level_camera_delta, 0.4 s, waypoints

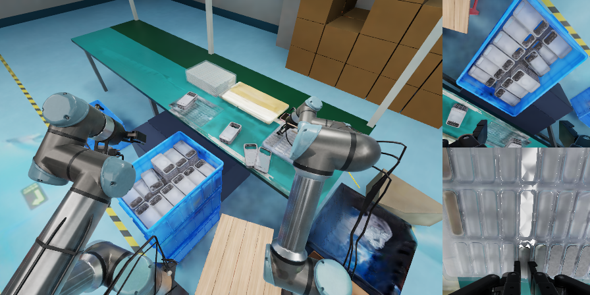R 339 900 895, -31 91 29, -66 1 -75, 13. L -328 544 499, 2 87 49, -100 0 4, 88. Camera 960, -1 76 65, 100 1 0

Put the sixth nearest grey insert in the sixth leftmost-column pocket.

R498502500500500500487 L500500500500500500501
